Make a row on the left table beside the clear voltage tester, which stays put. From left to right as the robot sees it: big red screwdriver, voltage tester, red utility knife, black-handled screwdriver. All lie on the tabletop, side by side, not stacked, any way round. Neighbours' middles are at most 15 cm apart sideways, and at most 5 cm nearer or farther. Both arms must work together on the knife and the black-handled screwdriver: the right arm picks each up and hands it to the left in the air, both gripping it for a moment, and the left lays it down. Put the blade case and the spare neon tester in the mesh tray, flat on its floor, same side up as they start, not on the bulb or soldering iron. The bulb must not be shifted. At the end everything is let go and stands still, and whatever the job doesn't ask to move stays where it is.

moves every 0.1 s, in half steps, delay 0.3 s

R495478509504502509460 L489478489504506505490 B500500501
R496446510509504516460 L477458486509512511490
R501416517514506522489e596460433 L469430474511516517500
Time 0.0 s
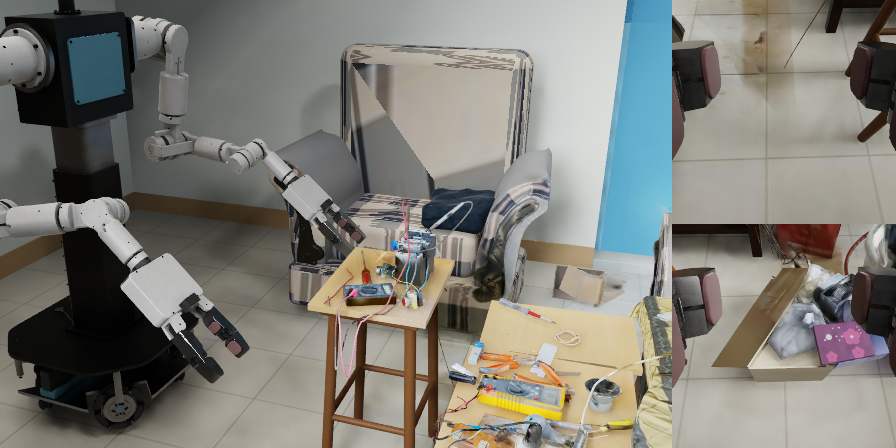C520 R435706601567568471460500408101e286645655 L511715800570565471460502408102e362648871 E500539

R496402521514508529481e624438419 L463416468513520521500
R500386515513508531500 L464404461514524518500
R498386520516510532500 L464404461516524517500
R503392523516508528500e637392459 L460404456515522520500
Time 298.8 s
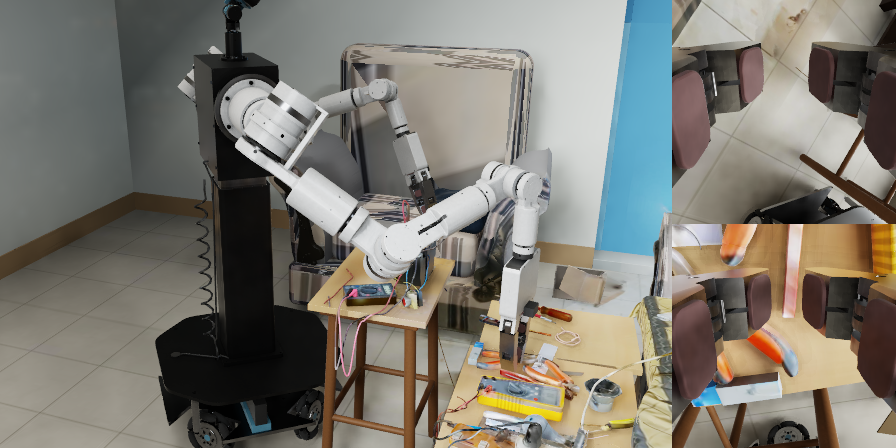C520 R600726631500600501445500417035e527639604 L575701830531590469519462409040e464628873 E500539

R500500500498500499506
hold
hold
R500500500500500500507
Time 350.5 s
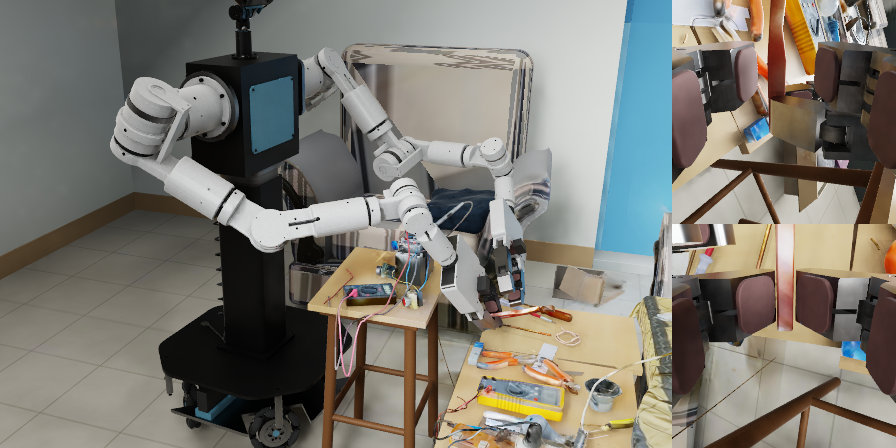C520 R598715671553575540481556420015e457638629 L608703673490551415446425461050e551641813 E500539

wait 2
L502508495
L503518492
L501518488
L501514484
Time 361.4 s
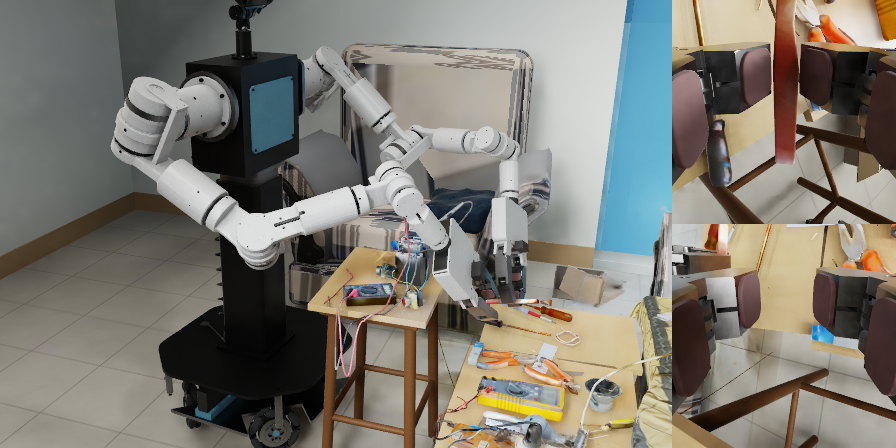C520 R591700657553575540482556419048e452635610 L611712685494580440438450439022e558630807 E500539

L506500524514502497500
L508500525516502496500
L506498521513500495500
L507500523513500495500e501492488
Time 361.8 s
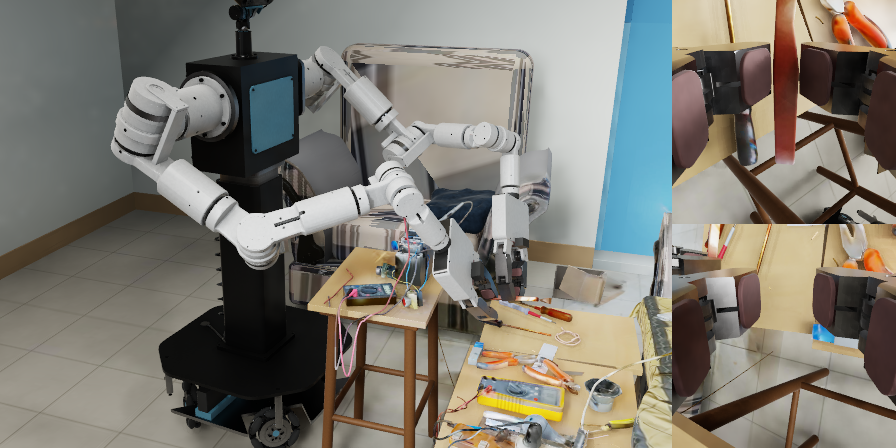C520 R591700657553575540482556420049e452635610 L613712690496586449436458436022e560626805 E500539

L506502526513502495500
L506500524513502495500
L505500522513502495500
L506504521512502496500
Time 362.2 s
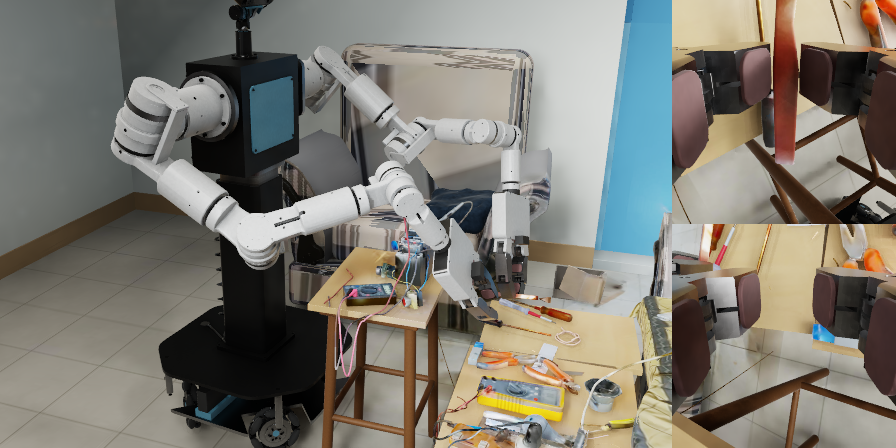C520 R591700657553575540482556420049e452635610 L614713696498591458434467432022e561623802 E500539

L507508523512502496500
L506508521512500496500
L504506516510500497500
L505510513508500498500
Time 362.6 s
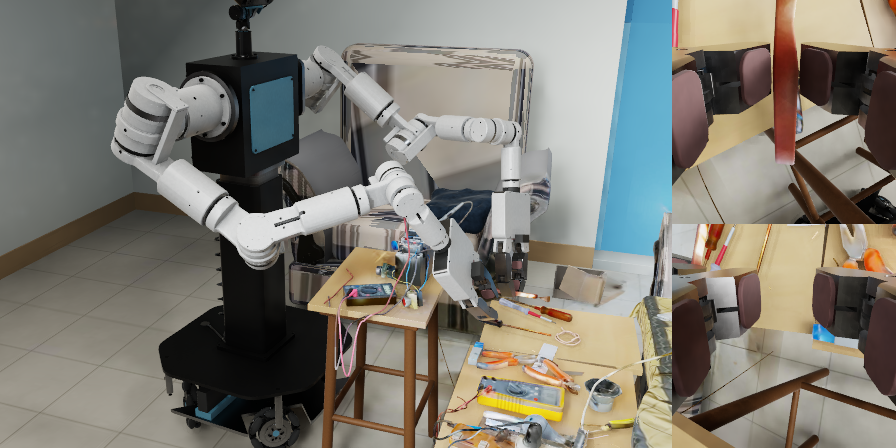C520 R591700657553575540482557420049e452635610 L615714701501594466432476430022e561620799 E500539

L505514511506500499500
L504514507504502498500
L504512507504502498500
L504510507
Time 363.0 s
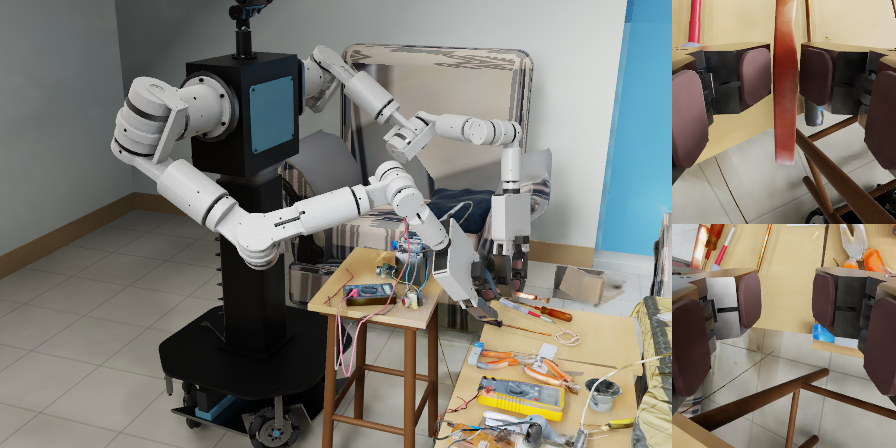C520 R591700657553575540482557420049e452635610 L616716704502596473432481429022e561618797 E500539

L503510505
L501510502502500499500
L502512504
L501510502
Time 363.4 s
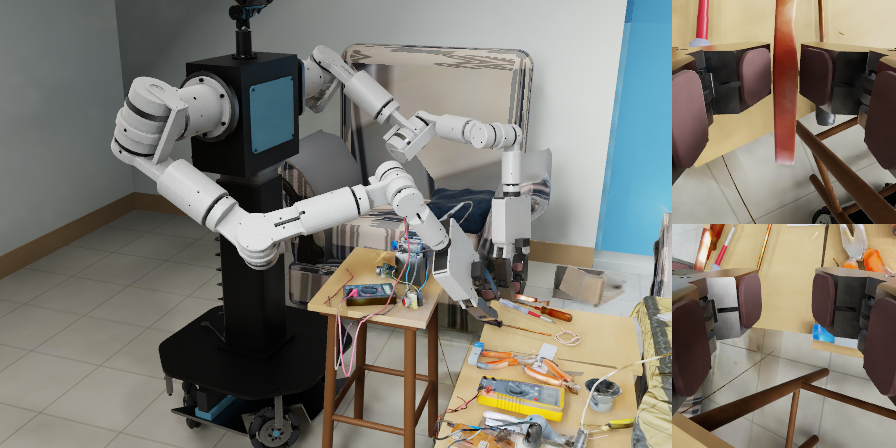C520 R591700657553575540482557420049e452635610 L617718705503596474432483429022e561617796 E500539

L501508502
L501508502
L501508502
L502506504502500499500
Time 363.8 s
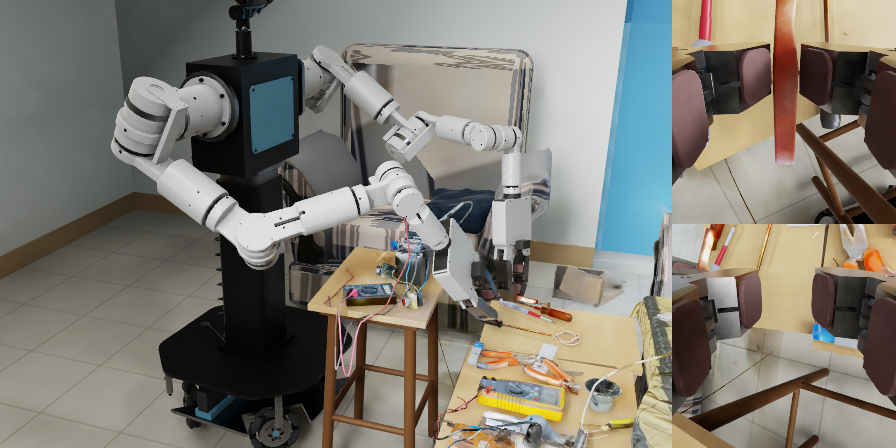C520 R591700657553575540482557420049e452635610 L618719705503597474432484429022e561617796 E500539

L501506502e496498488
hold
L500504500
L503504501
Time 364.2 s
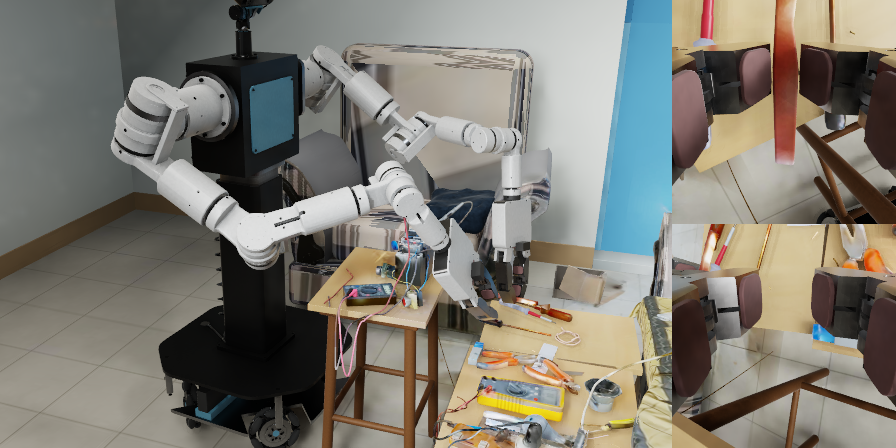C520 R591700657553575540482557420049e452635610 L618721706504597475431485429022e560618795 E500539

L501506502
L500506500
L500504500
L500504500
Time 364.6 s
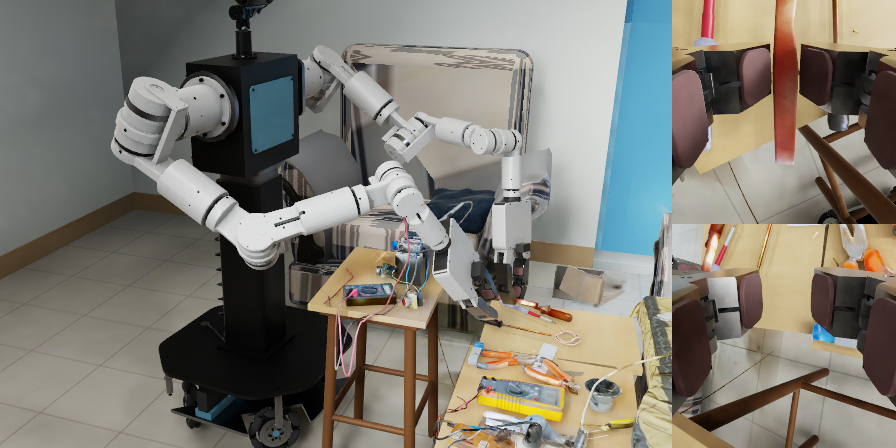C520 R591700657553575540482557420049e452635610 L618722706504597475431485429022e560618795 E500539

L502506499
L503506501
L500504500
L500504500
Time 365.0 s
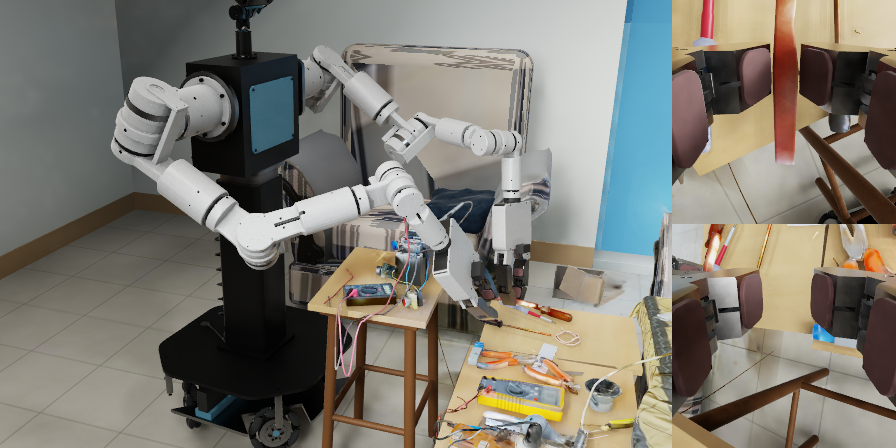C520 R591700657553575540482557420049e452635610 L618723706504597475431484429022e560618795 E500539

hold
hold
hold
hold
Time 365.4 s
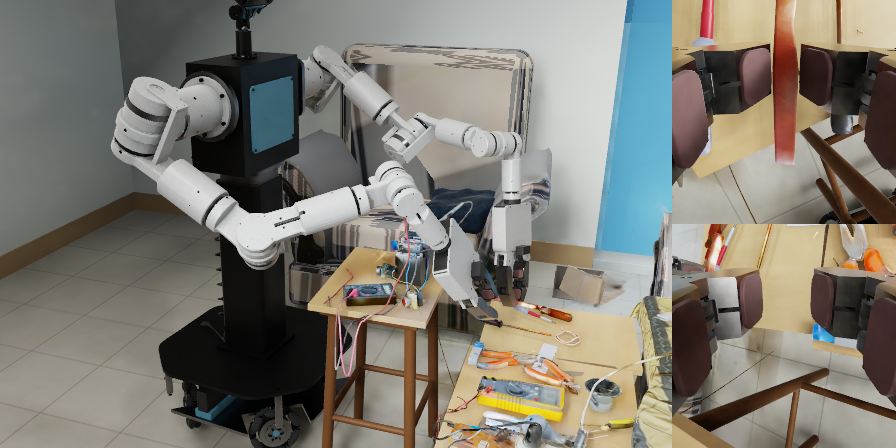C520 R591700657553575540482557420049e452635610 L618723706504597475431484429022e560618795 E500539

hold
hold
hold
hold
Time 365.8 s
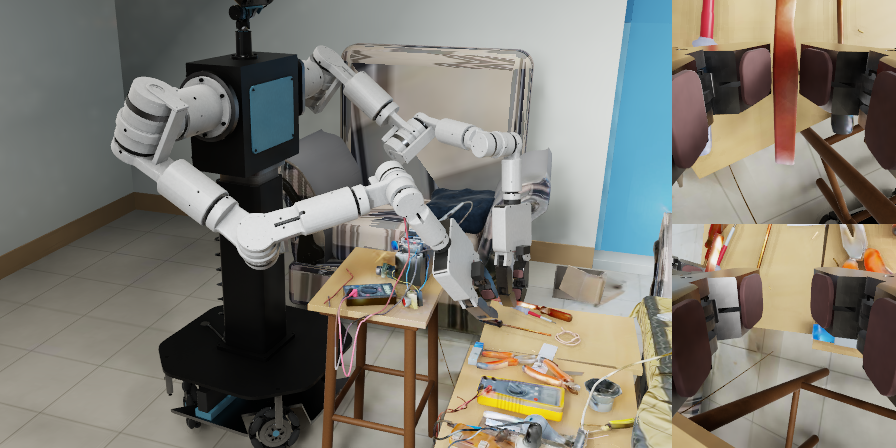C520 R591700657553575540482556420049e452635610 L618723706504597475431484429022e560618795 E500539

hold
hold
hold
hold
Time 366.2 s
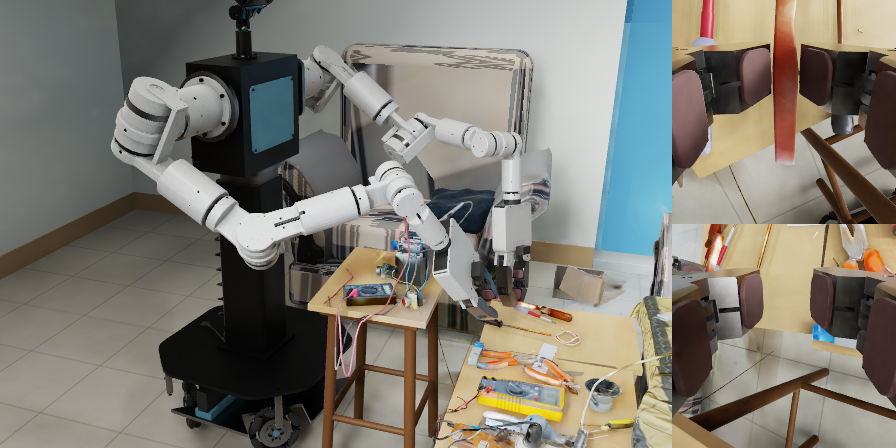C520 R591700657553575540482557420048e452635610 L618723706504597475431484429022e560618795 E500539

hold
hold
hold
hold
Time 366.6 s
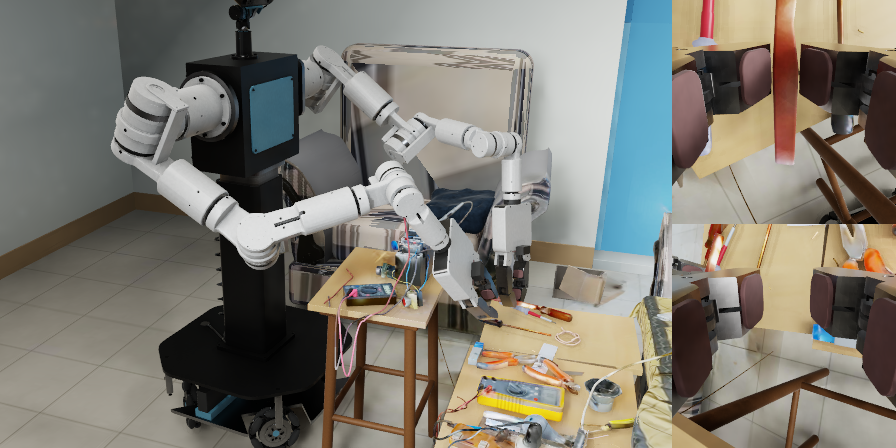C520 R591700657553575540482556420048e452635610 L618723706504597475431484429022e560618795 E500539

hold
hold
hold
hold
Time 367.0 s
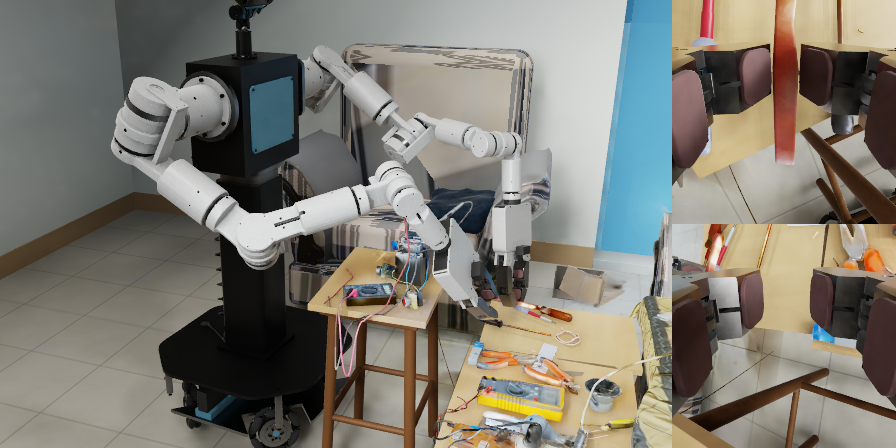C520 R591700657553575540482556420048e452635610 L618723706504597475431484429022e560618795 E500539

hold
hold
hold
hold
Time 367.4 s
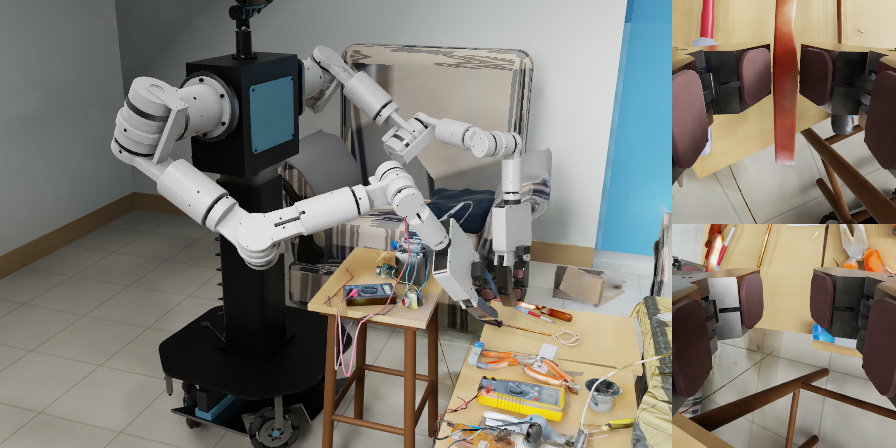C520 R591700657553575540482556420048e452635610 L618723706504597475431484429022e560618795 E500539

hold
hold
hold
hold
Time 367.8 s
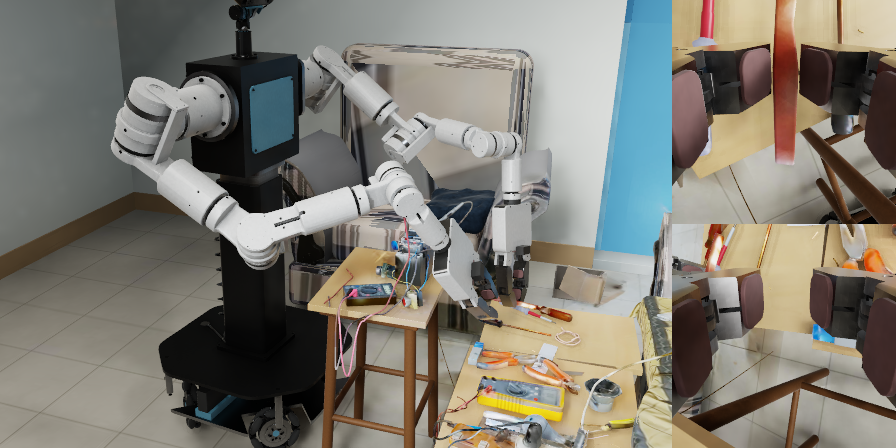C520 R591700657553575540482556420047e452635610 L618723706504597475431484429022e560618795 E500539

hold
hold
hold
hold
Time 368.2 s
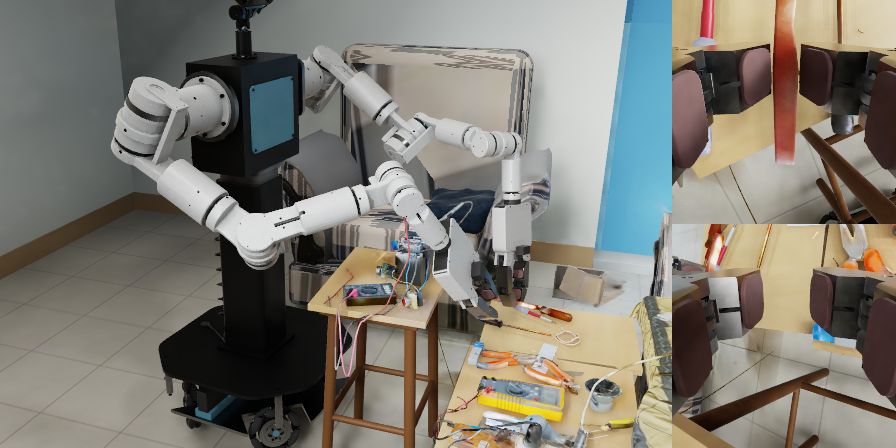C520 R591700657553575540482556420047e452635610 L618723706504597475431484429022e560618795 E500539

hold
hold
hold
hold
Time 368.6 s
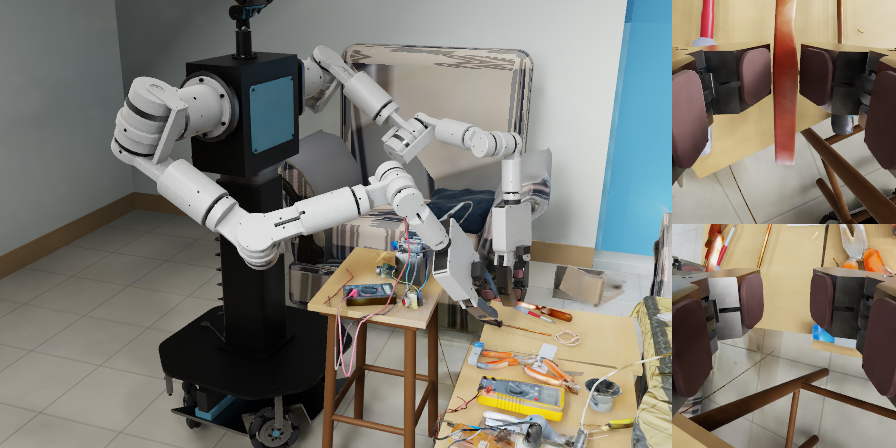C520 R591700657553575540482556420046e452635610 L618723706504597475431484429022e560618795 E500539

hold
hold
hold
hold
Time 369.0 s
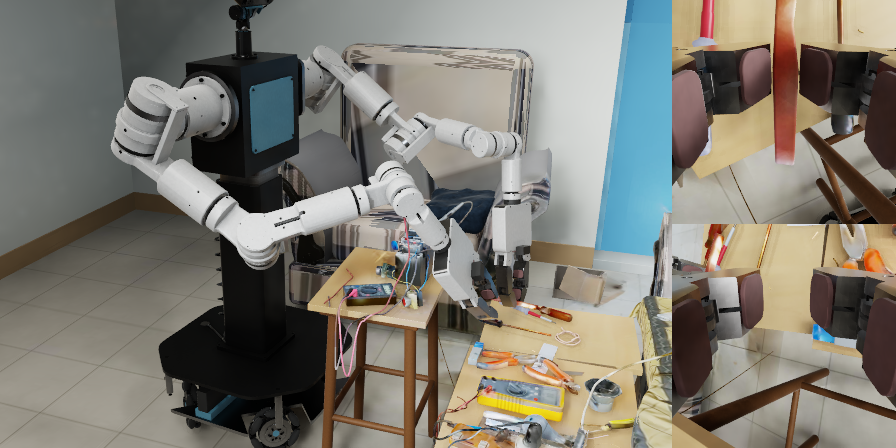C520 R591700657553575540482556420046e452635610 L618723706504597475431484429022e560618795 E500539

hold
hold
hold
hold
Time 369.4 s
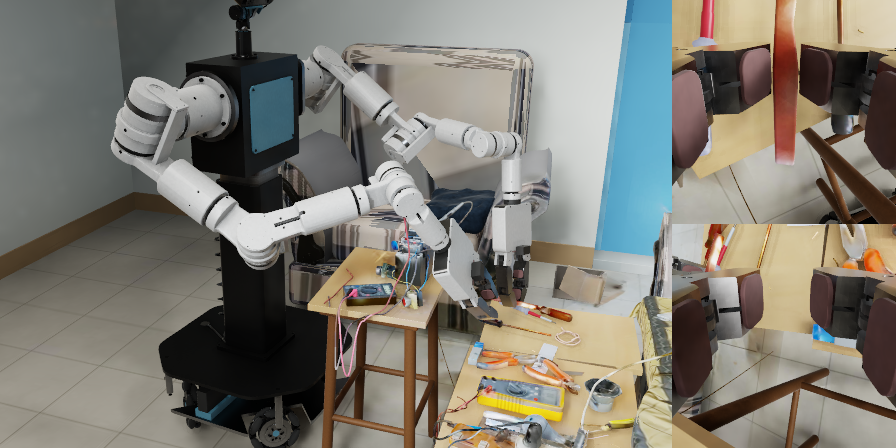C520 R591700657553575540482556420046e452635610 L618723706504597475431484429022e560618795 E500539

hold
hold
hold
hold
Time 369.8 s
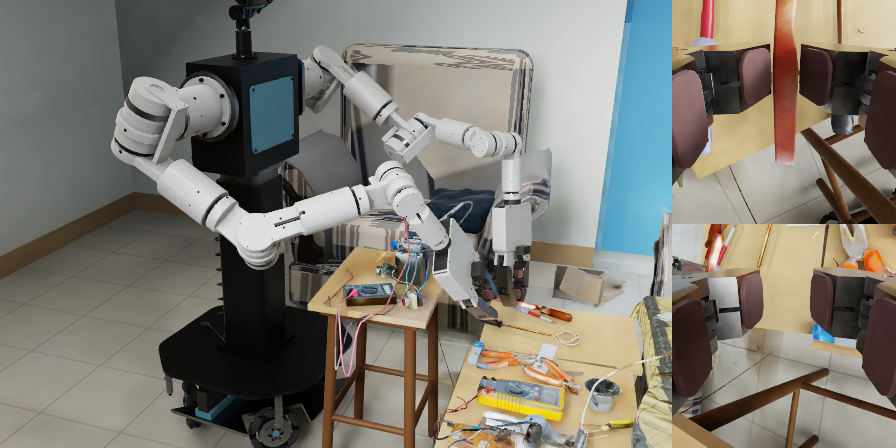C520 R591700657553575540482556420045e452635610 L618723706504597475431484429022e560618795 E500539

hold
hold
hold
hold
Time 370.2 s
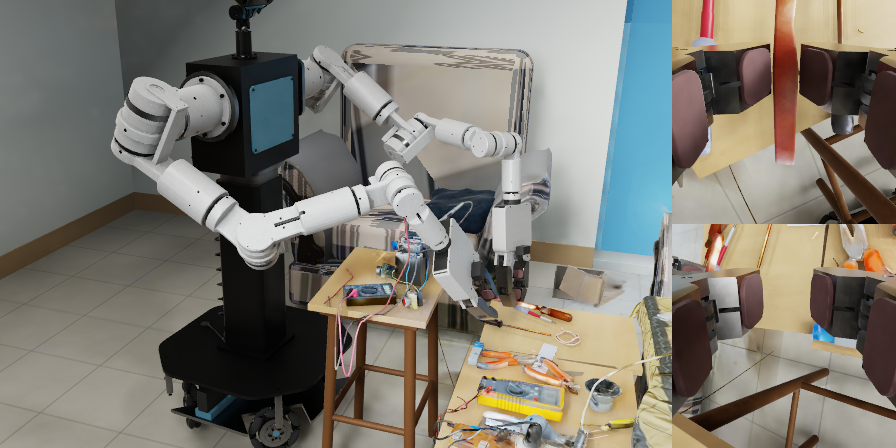C520 R591700657553575540482556420045e452635610 L618723706504597475431484429022e560618795 E500539

hold
hold
hold
hold
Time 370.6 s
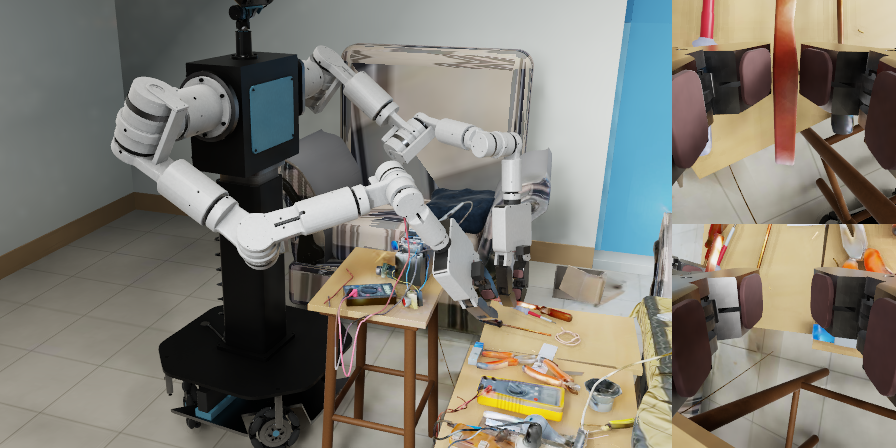C520 R591700657553575540482556420045e452635610 L618723706504597475431484429022e560618795 E500539

hold
hold
hold
hold
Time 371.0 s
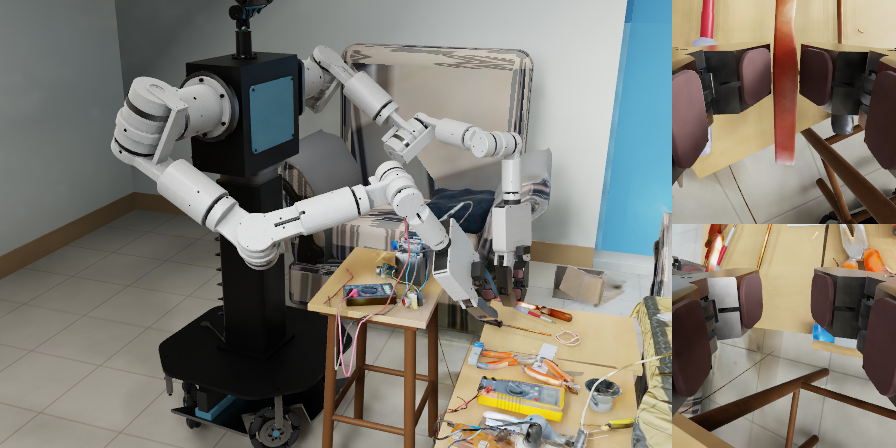C520 R591700657553575540482556420044e452635610 L618723706504597475431485429022e560618795 E500539

hold
hold
hold
hold
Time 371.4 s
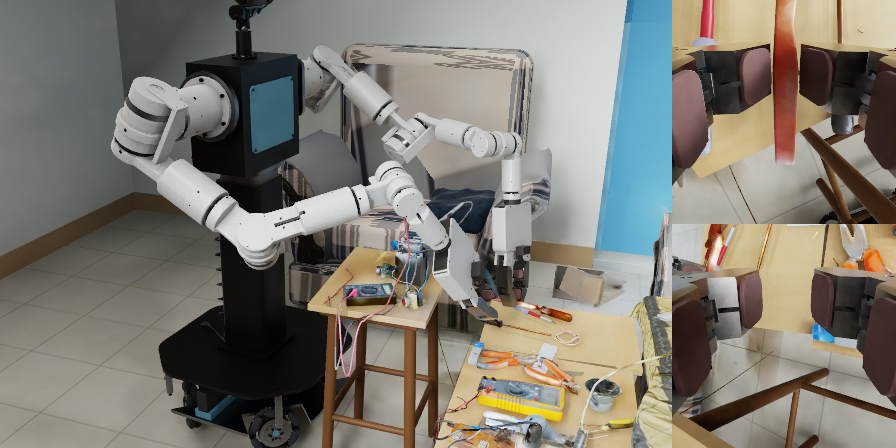C520 R591700657553575540482556420044e452635610 L618723706504597475431485429022e560618795 E500539

hold
hold
hold
hold
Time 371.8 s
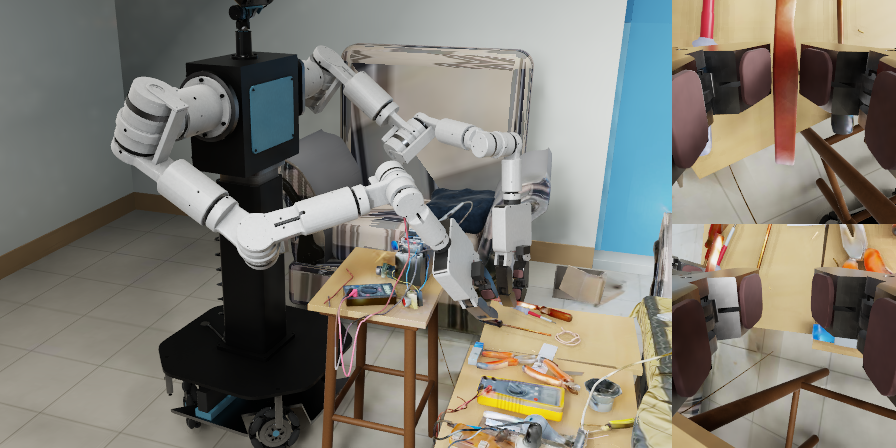C520 R591700657553575540482556420044e452635610 L618723706504597475431485429022e560618795 E500539

hold
hold
hold
hold
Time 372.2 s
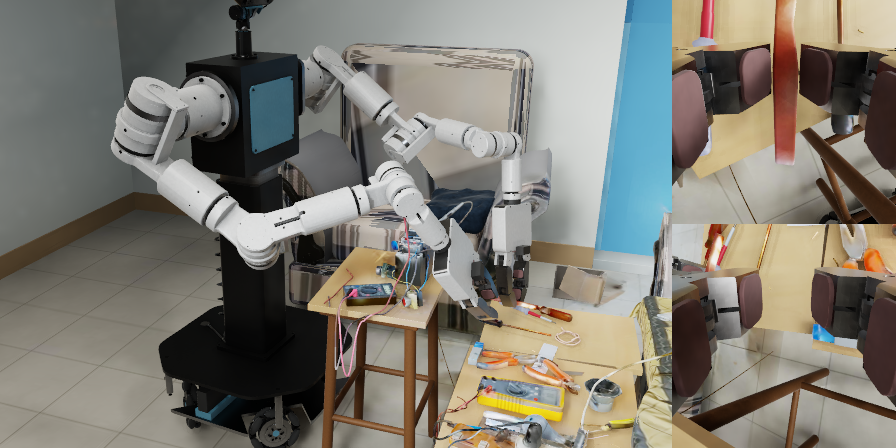C520 R591700657553575540482556420044e452635610 L618723706504597475431485429022e560618795 E500539

hold
hold
hold
hold
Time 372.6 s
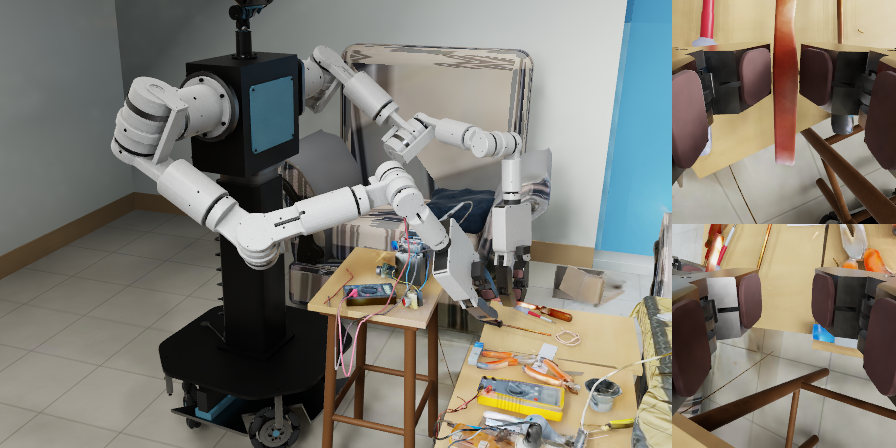C520 R591700657553575540482556420044e452635610 L618723706504597475431485429022e560618795 E500539

hold
hold
hold
hold
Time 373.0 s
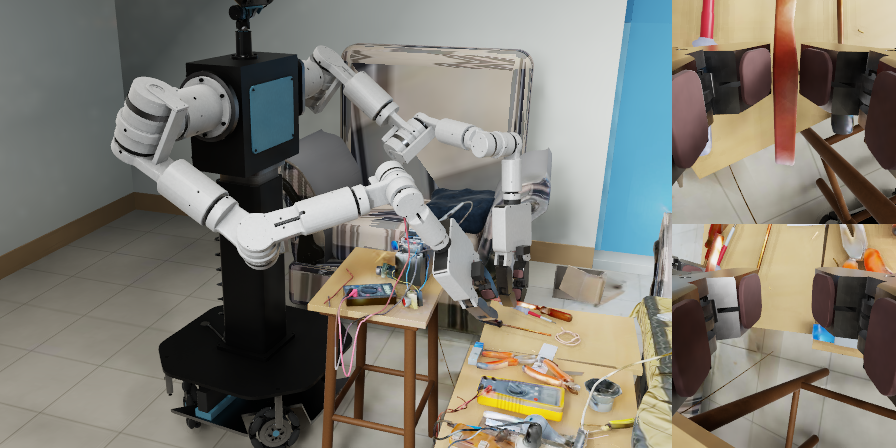C520 R591700657553575540482556420044e452635610 L618723706504597475431485429022e560618795 E500539

L501506497
L502514495
L502518495
L501520493
